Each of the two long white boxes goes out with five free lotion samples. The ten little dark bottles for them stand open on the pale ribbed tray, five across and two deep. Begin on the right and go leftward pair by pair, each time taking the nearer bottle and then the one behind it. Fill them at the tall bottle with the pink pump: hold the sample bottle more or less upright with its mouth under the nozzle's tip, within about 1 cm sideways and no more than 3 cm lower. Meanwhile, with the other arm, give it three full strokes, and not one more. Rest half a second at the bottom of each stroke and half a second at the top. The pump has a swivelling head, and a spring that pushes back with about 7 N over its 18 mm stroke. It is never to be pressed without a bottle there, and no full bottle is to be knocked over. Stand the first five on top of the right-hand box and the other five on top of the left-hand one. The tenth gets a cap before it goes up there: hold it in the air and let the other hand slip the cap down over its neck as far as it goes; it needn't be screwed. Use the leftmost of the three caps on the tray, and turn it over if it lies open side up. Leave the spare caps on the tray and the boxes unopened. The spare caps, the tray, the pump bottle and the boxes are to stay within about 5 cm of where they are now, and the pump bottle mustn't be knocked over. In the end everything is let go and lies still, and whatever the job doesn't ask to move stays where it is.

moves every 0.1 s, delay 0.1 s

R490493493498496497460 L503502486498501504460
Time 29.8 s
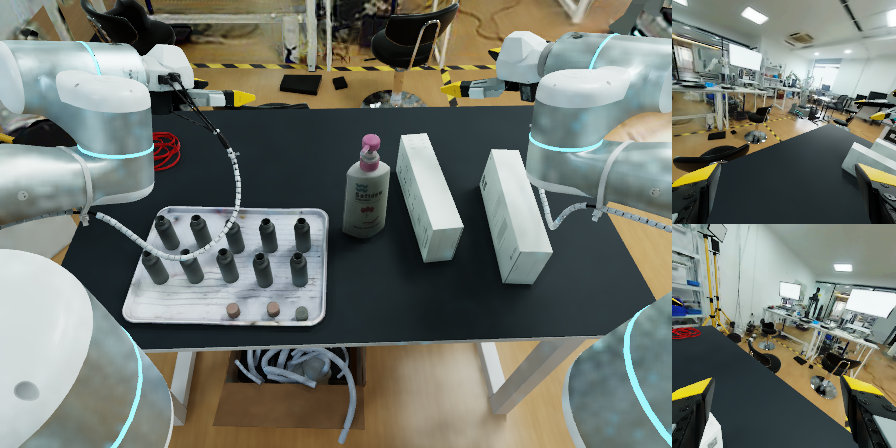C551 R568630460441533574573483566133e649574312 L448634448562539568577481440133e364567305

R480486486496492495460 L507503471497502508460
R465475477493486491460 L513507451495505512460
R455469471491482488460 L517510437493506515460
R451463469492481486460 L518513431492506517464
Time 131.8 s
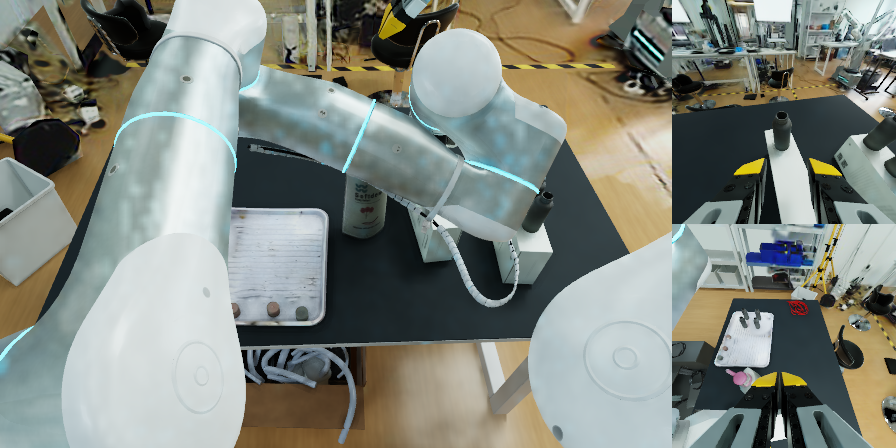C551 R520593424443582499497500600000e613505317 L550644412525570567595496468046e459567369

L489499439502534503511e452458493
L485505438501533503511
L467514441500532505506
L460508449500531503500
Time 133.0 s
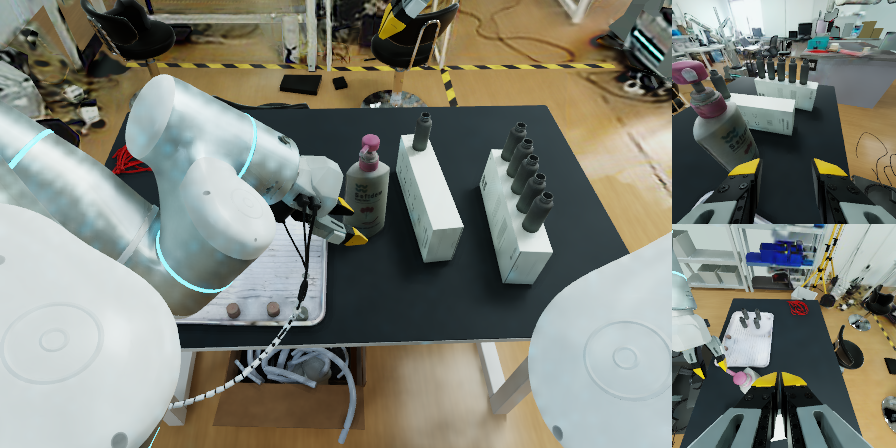C551 R520593424443582499497500600000e613505317 L501652367568570522530500405057e384538322

L412508501499498501500
L411507504500498501500
L410506506501498502500e473489398
L410507506500498502500e483493407
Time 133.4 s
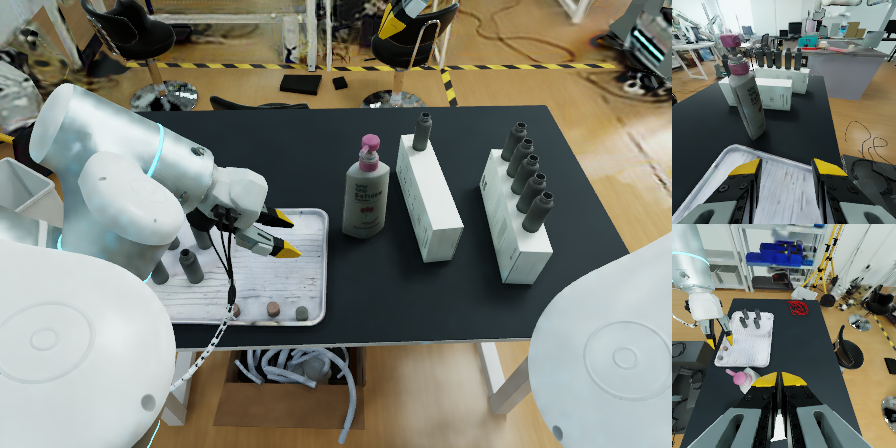C551 R520593424443582499497500600000e613505317 L474655364569570516523499403057e370533289

L405510509501498502500
L407508508501498502500
L413508505501499502500
L416508504500499502500
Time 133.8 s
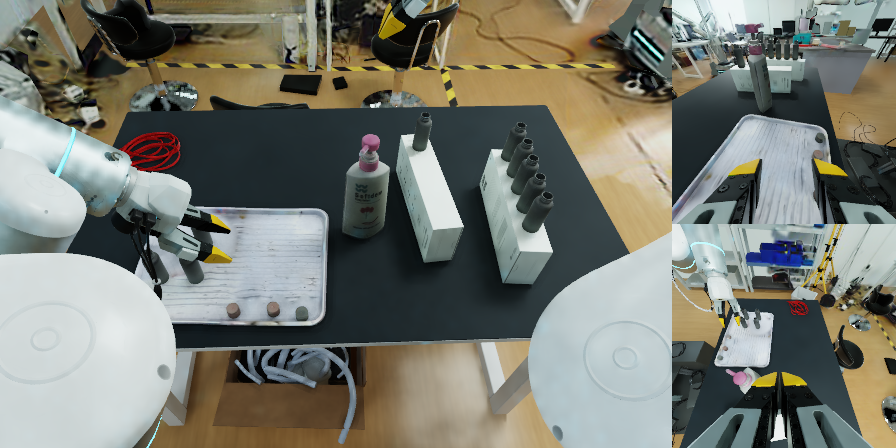C551 R520593424443582499497500600000e613505317 L447658364569571514519500402057e368531268

L432506505500499502500
L447505507
L473503504
L488501501
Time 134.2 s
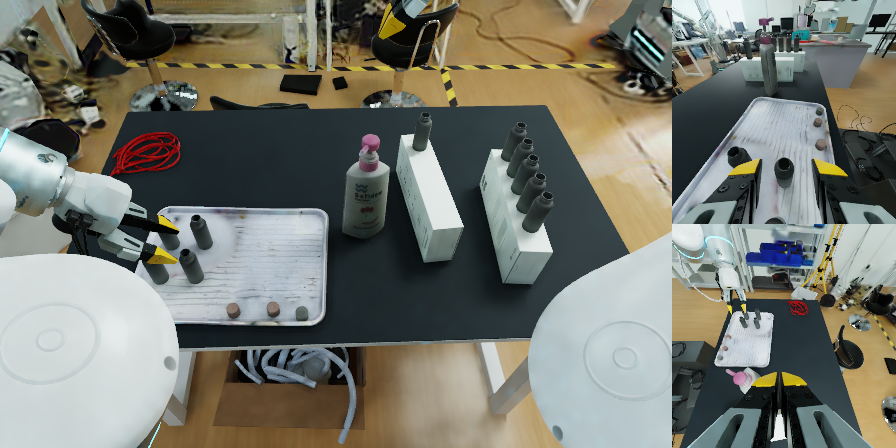C551 R520593424443582499497500600000e613505317 L427660366568572514520501402057e369529261

hold
hold
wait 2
L505513500500494500500
L511526502500487500500
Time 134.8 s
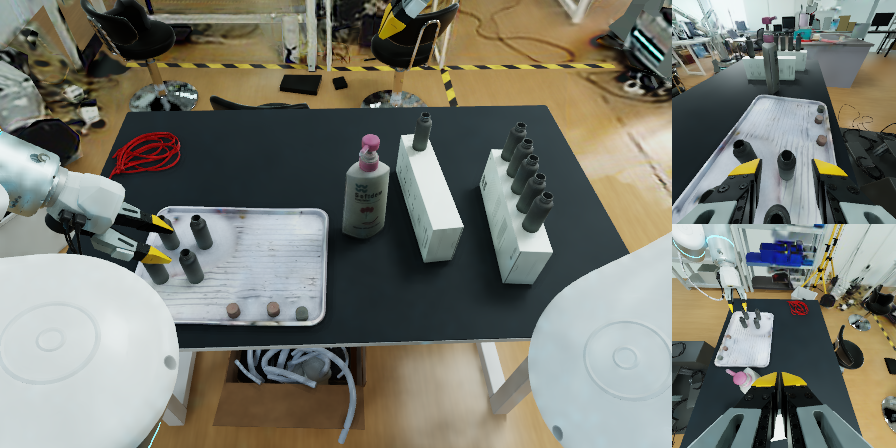C551 R520593424443582499497500600000e613505317 L425661368566573518525502403057e368532261

L522532496498489498500
L525530494498493497500
L520524498499497499500
L518521499
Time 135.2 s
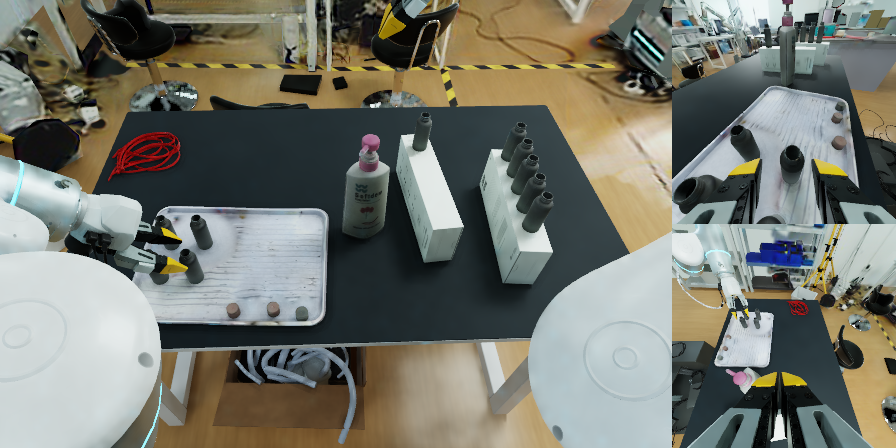C551 R520593424443582499497500600000e613505317 L432673368564572526537501407057e364541265

L512512500499501499460
L506506499499501499460
L501502500500500500471
L500501500500500500480
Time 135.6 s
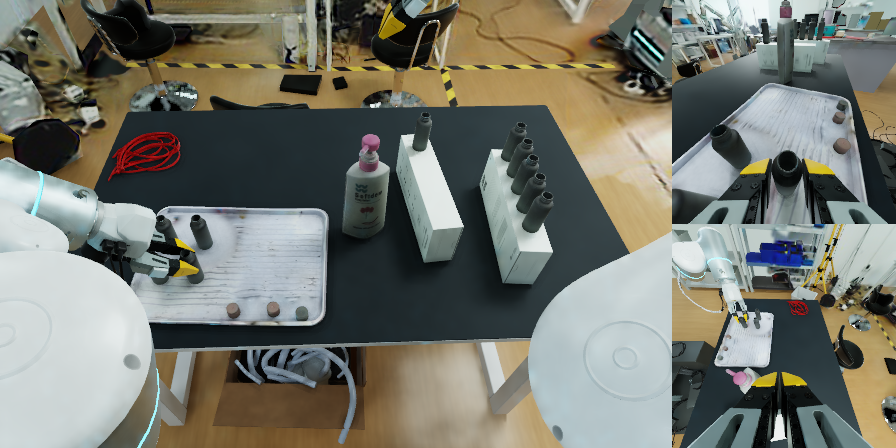C551 R520593424443582499497500600000e613505317 L434675368565572525536500407034e362544268

L500501500500500500480
L500501500500500500480
R499507492 L513490503
R498514484 L525480505
R498525471 L547468509
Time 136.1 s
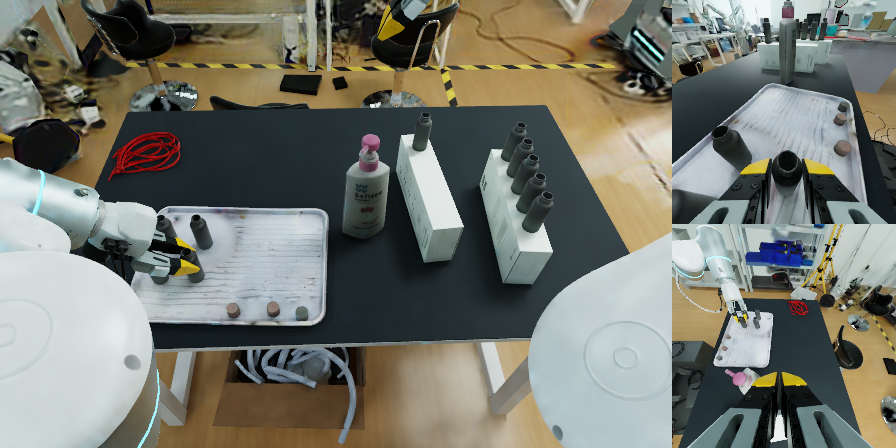C551 R519596420443582499497499600000e615505316 L439671369564572526539500408034e364541272

R498530464 L562463512
R497533460 L574465512499499500490
R497532460 L577468511497496501490
R498527468 L583473508496494502490
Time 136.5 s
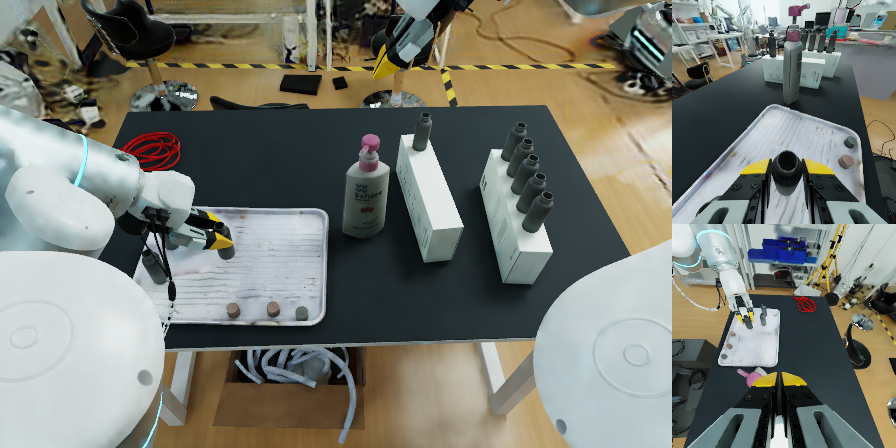C551 R517608406443582499497499600000e619507312 L460658377559574532550498413034e372533292

R499523475 L585476507495492503490
R500520484 L589480503494493503490
R500520487 L590481503494493503490
R500521491 L589481503494494503490
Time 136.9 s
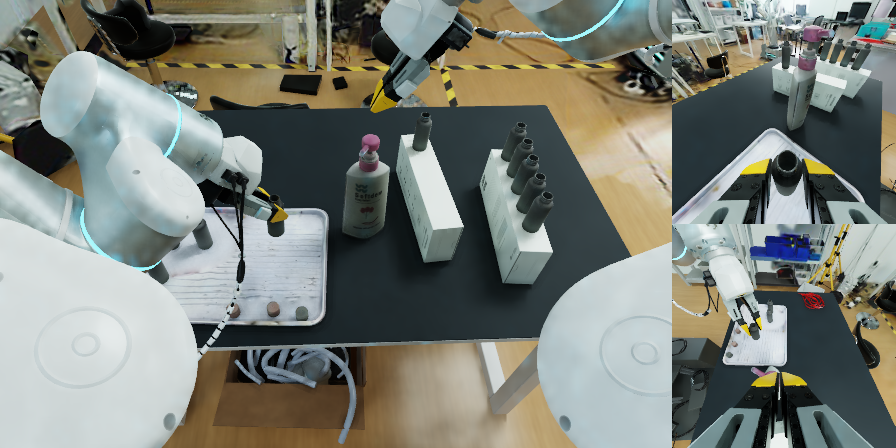C551 R517615401443582499497499600000e621508312 L483650382549579537566495425034e392521317

R500523492 L587480503495494503490
R500522495 L572480505497496502490
R500521496 L559482506499499501490
R500512498 L537487513
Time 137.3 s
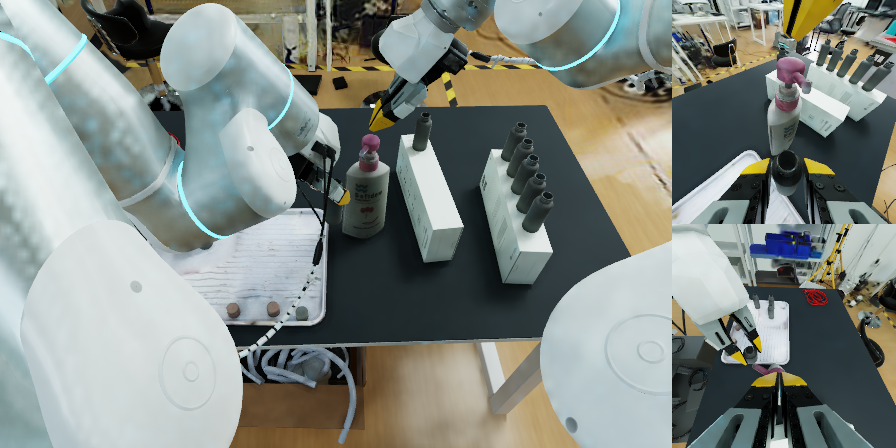C551 R517624399443582499497499600000e621510314 L509644385542584536574492433034e423508333

R501505498 L523490519
L510494515
L504497508
L502499501
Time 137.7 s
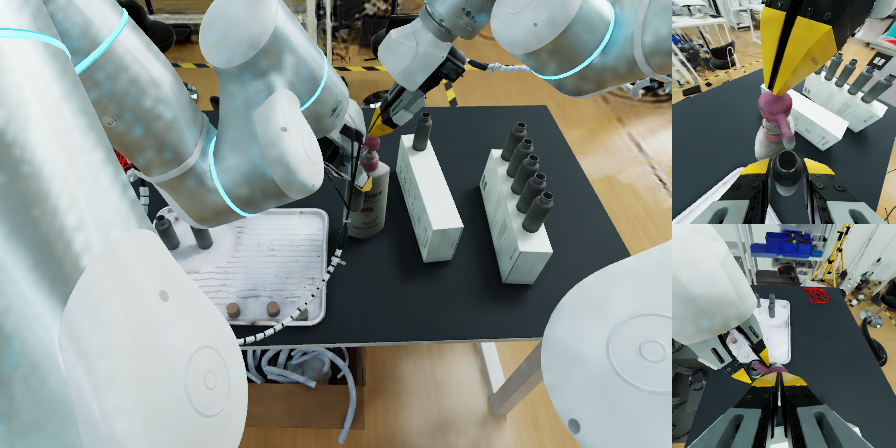C551 R517624399443582499497500600000e621511315 L513642389542583537573493432034e429505334

hold
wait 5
L500499499
R500500499 L500498499
R500509497
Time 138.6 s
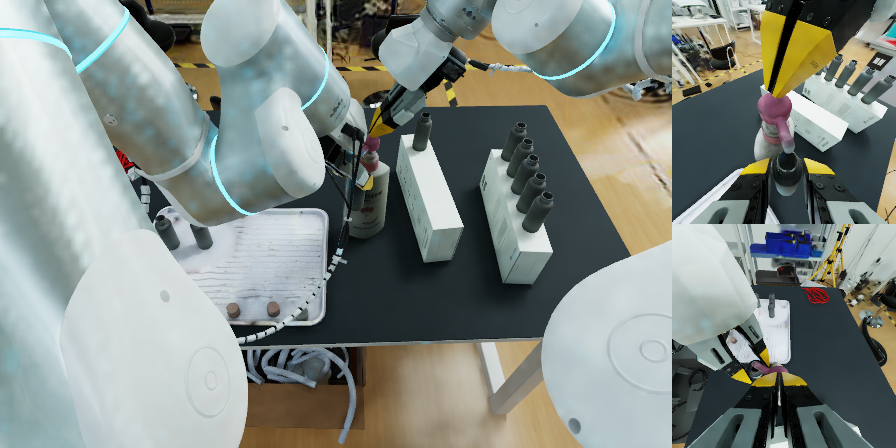C551 R517625399443582499497499600000e621512316 L513642389542583537573493432034e429505333

R499518496
R498519495
R498515494
R498510495
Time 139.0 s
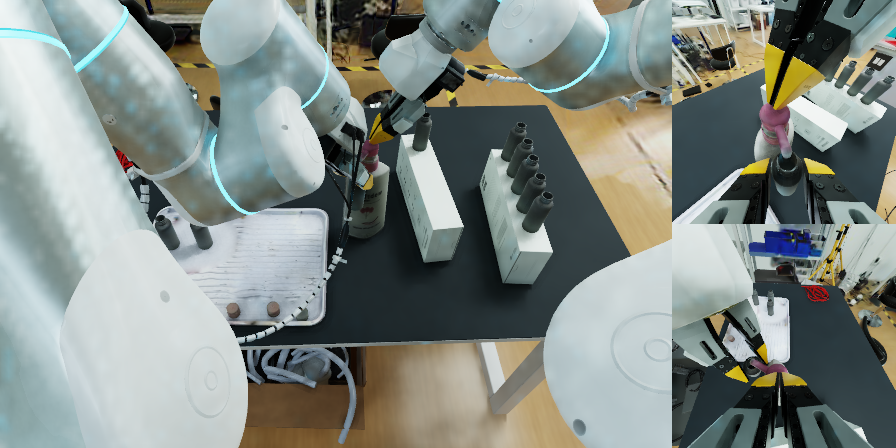C551 R517629399443582500498499600000e622513317 L513642389542583537573493432034e429505333

R499508496
R498506496
R499505496
R499505495
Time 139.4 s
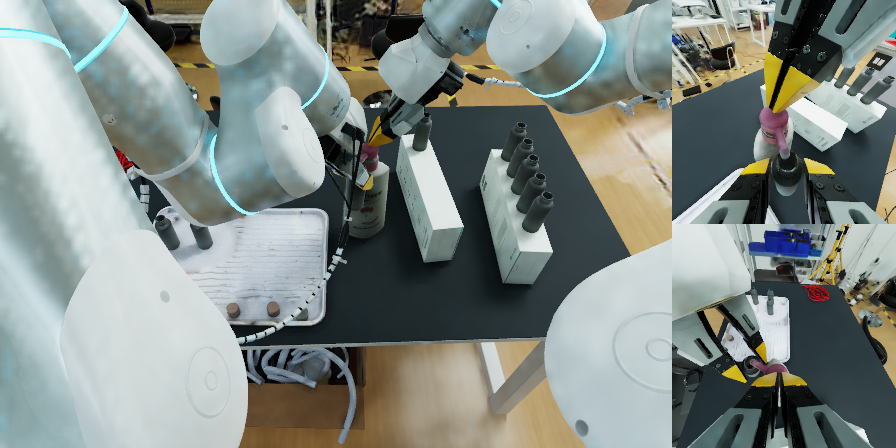C551 R517630399443582500498499600000e622513317 L513642389542583537573493432034e429505333

R499505495
R499505495
R499505495
R499497495
R499489495
R499484499
R499484502
R499491502
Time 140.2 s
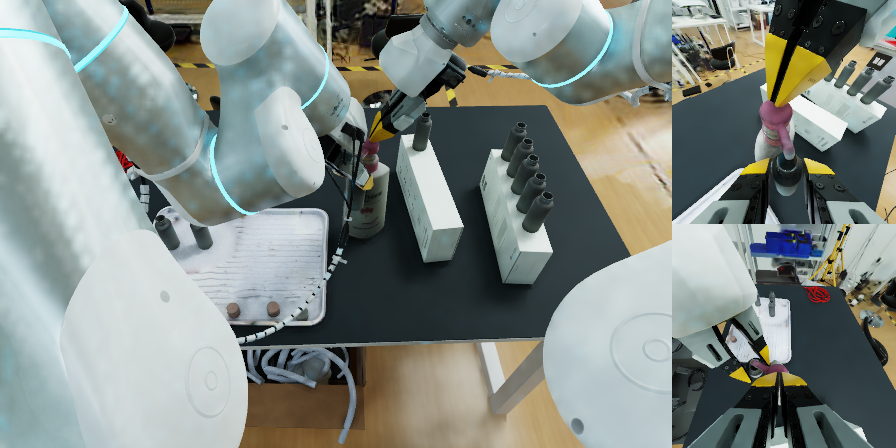C551 R517625398443582499497500600000e622512315 L513642389542583537573493432034e429505333

R499497500
hold
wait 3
R499508498
R499517497
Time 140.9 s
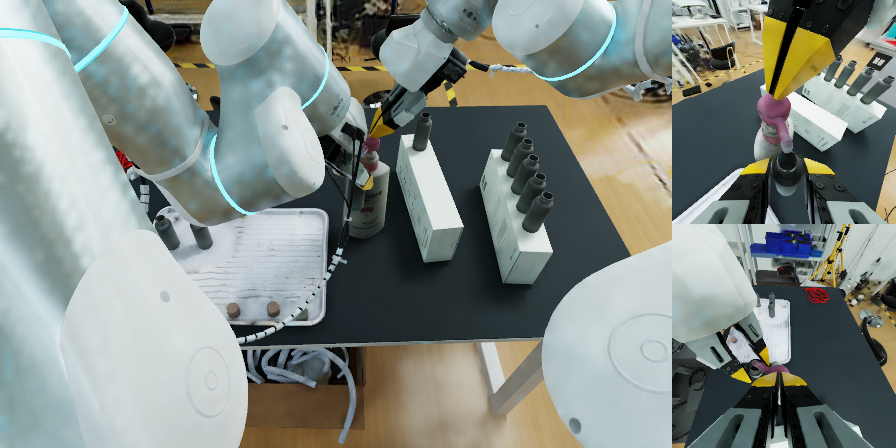C551 R517626399443582500498499600000e622512316 L513642389542583537573493432034e429505333

R499519495
R499515495
R499511496
R500509496
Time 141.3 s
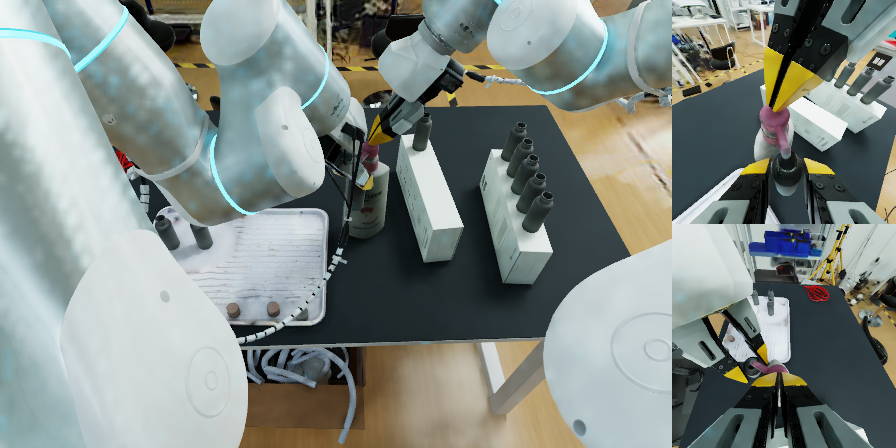C551 R517629399443582499498499600000e621513317 L513642389542583537573493432034e429505333

R500507497
R500505497
R500505496
R500505496
R500505496
R500505496
R500497496
R500489496
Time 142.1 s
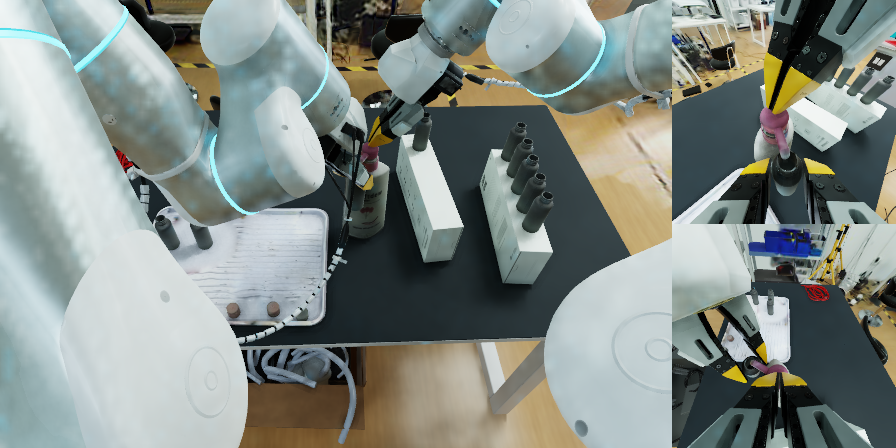C551 R517630398443582499498500600000e622513317 L513642389542583537573493432034e429505333

R500485499
R500485503
R500492502
R500497501
